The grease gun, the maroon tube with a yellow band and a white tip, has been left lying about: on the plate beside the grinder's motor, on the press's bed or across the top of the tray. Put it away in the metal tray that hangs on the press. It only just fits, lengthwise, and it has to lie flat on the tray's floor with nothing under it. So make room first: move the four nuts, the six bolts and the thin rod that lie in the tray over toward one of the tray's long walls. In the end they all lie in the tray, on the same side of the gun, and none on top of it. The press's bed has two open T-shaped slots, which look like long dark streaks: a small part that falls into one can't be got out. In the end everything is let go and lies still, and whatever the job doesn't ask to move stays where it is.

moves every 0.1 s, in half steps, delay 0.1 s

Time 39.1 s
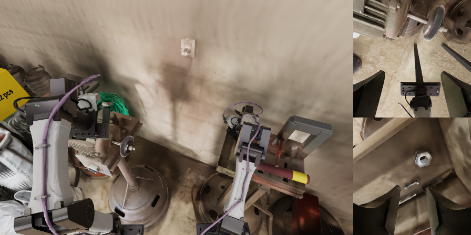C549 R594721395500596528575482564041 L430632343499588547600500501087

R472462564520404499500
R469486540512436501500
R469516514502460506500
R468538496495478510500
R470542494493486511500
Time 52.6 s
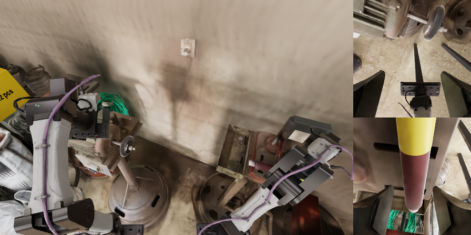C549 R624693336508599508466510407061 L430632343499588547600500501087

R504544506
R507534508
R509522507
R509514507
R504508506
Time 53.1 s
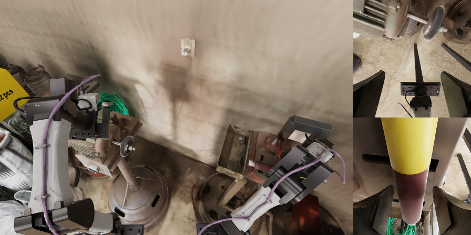C549 R624700336508599508466510407061 L430632343499588547600500501087

R502504504
R500504502
hold
hold
hold
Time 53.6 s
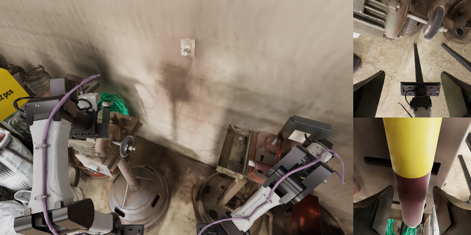C549 R624701336509599508466511407061 L430632343499588547600500501087

hold
R500502502500500500460
R500502502500500500460
R498496502500500500474
R500490502500500500478
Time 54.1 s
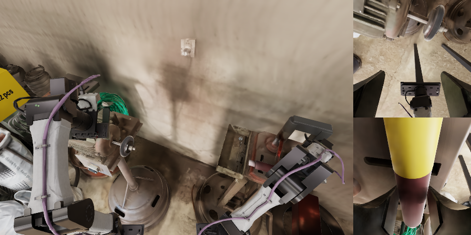C549 R624701336509599508466511407043 L430632343499588547600500501087

R500480502500500500478
R502470502500500500478
R504456496
R503442490
R498430466
R496418446502498498490
R487416423504494496490
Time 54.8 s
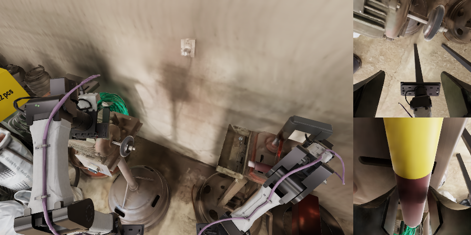C549 R623701334507600506465508407043 L430632343499588547600500501087

R472412406505490492490
R444410409507482491490
R431412426509476489490
R417420453509470489490
R408428472509468489490
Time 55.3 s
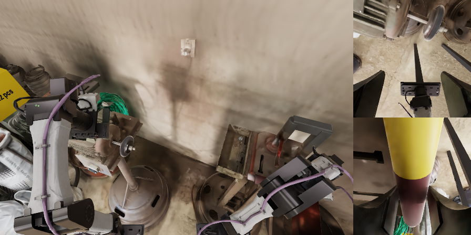C549 R615697316505600504468505406043 L430632343499588547600500501087

R401438490511466491490
R396442505511466491490
R391448523512462493490
R392452531512464495490
R394456541510462497490
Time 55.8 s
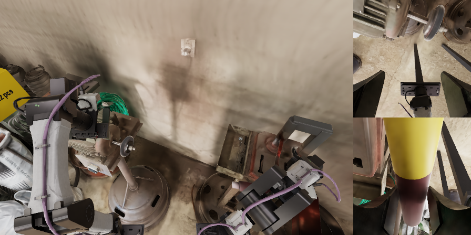C549 R595693314506600505485506401043 L430632343499588547600500501087

R397460545510464497490
R404462558510462497490
R410464566510462499490
R431466581510458499490
R448466594510454499490
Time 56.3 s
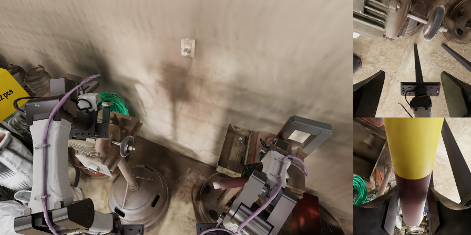C549 R576692324504600507515506401043 L430632343499588547600500501087

R473466610512450499490
R490462627516446499490
R505458632518442499490
R511460632518438501490
R512462629518434501490
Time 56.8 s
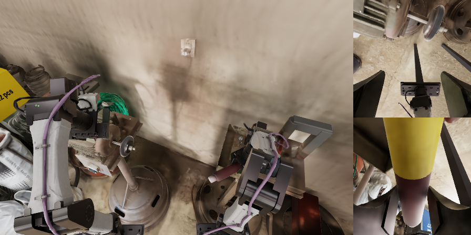C549 R571695342500600505544504410043 L430632343499588547600500501087

R512462621516434503490
R511464613514434503490
R509464608510434505490
R509470600508436505490
R506474596506436506490
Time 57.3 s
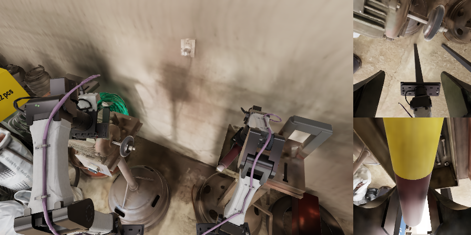C549 R577698366498600508573507432043 L430632343499588547600500501087

R503478578506444506490
R498480564504452506490
R495478542505462508490
R492476531505472508490
R489470521504478506490
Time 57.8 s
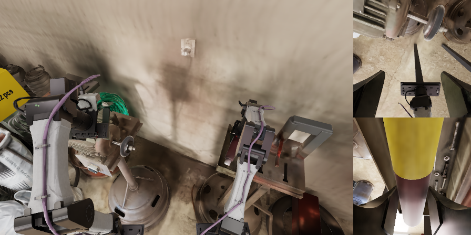C549 R582707381495600507588508452043 L430632343499588547600500501087

R487464517506484506490
R487454517508488503490
R487446515508490503490
R487442517510490503490
R487442517510492503490
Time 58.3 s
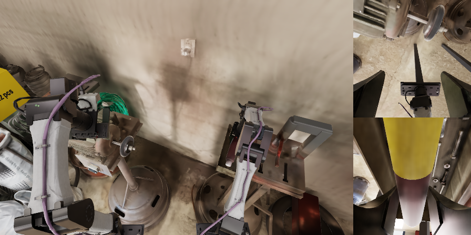C549 R582711381494600505589508456043 L430632343499588547600500501087

R487442517510492503490
R487442517510492503490
R487446515508492503490
R489456509506494504490
R492466501
R498476496
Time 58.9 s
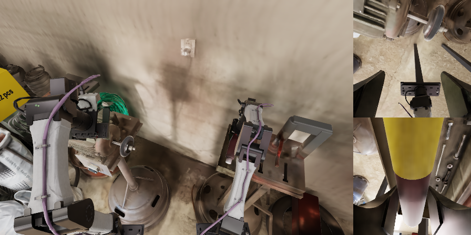C549 R580706384492599508591511460043 L430632343499588547600500501087

R502478498
R504480504
R506480506506502498490
R506482506506502498490
R504488504
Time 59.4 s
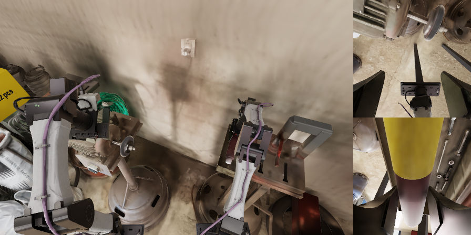C549 R580705383491599507591511460043 L430632343499588547600500501087

R504496502
R504506500
R502510500
R500510500
R502522496
R501532492
R502542494
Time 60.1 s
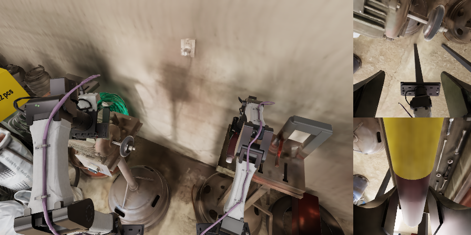C549 R580703383491599509591512461043 L430632343499588547600500501087

R502542498
R504540506
R505544510
R504552506
R504558506
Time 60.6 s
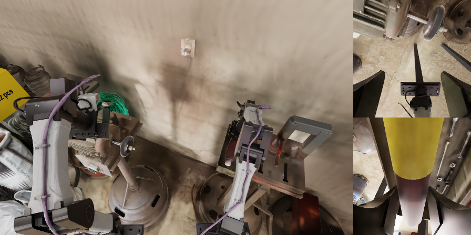C549 R579709382491599508591511461043 L430632343499588547600500501087

R502564504
R502568504
R502574502
R502578500
R500580498
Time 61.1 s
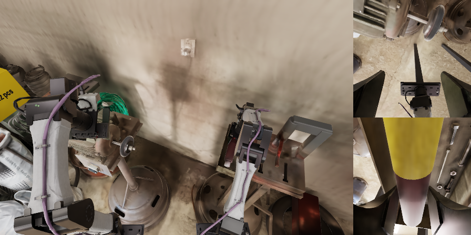C549 R580713383492599511591512461043 L430632343499588547600500501087

R500584494494500502490
R497586490492500503490
R497584490490500503490
R497580488490500503490
R497574490492500503490
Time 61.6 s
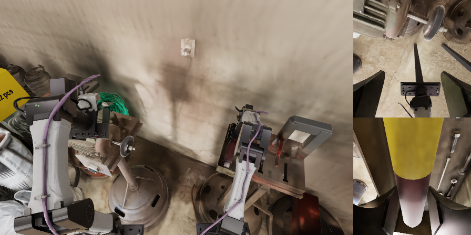C549 R580717384492599512591512461043 L430632343499588547600500501087

R497566490492500503490
R497562490492500503490
R497562488492500503490
R497562488492500503490
R497562486492500503490
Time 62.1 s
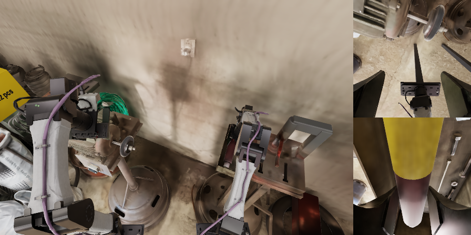C549 R580718384493599512591512461043 L430632343499588547600500501087

R495556486492500503490
R495540486492500503490
R499518492
R500506498
R500506498
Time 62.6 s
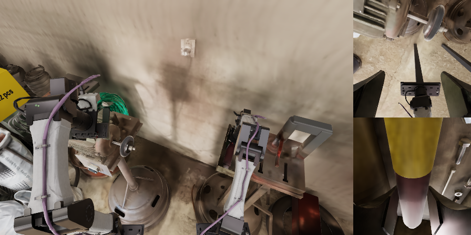C549 R580725383491599510591512461043 L430632343499588547600500501087

R500506498498500500514
R500506498498500500512
R500506498498500500511
R502506498
R502506498
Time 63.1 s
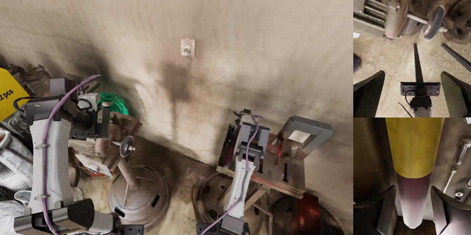C549 R579725383491599510591512461054 L430632343499588547600500501087

R502506498
R504496496
R504484494
R505458490
R509432485
R513396481
R517364481
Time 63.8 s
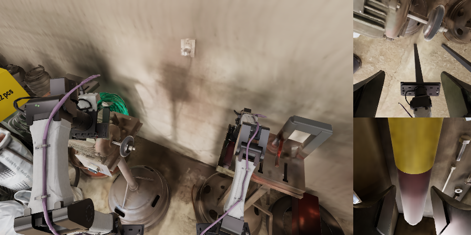C549 R579722382490599508591512461054 L430632343499588547600500501087

R521340481
R521330479
R514356471
R508386463
R502428462492498501500
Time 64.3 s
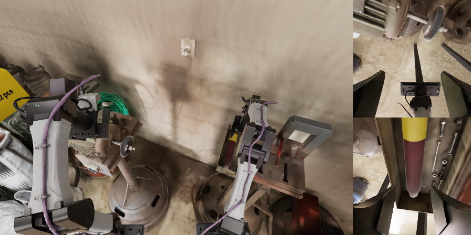C549 R583699384492599512591512460054 L430632343499588547600500501087

R500454466492498501500
R500466474
R503468482
R505470486
R505472488
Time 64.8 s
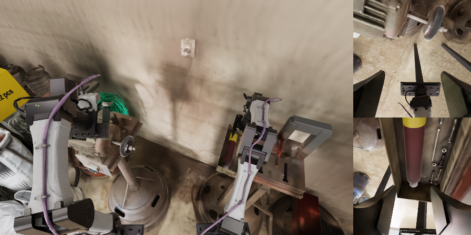C549 R582695381490599508591512460054 L430632343499588547600500501087

R505472490
R505476492
R504486496
hold
R502506498
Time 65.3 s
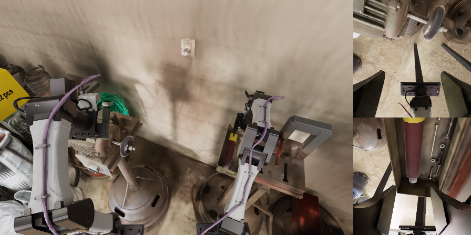C549 R583690379491599509591512461054 L430632343499588547600500501087

R502508500
R502508500
R502506500
R502506500
R502506500
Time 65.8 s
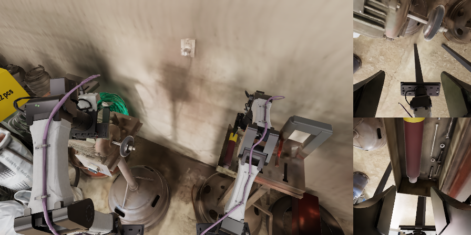C549 R583690379491599509591512461054 L430632343499588547600500501087

R502506500
R500506500
R500506500
R500506500
R500506500
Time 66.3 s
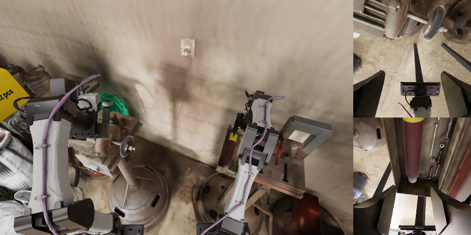C549 R583690379491599509591512461054 L430632343499588547600500501087

R500506500
R500506500
R500506500
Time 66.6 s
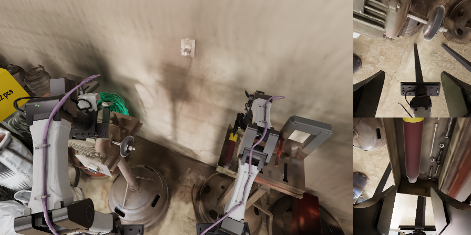C549 R583690379491599509591512461054 L430632343499588547600500501087

R500506500
R500506500
R500506500
R500506500
R500506500
R500506500
R500506500
R500506500
R500506500
R500504500
done
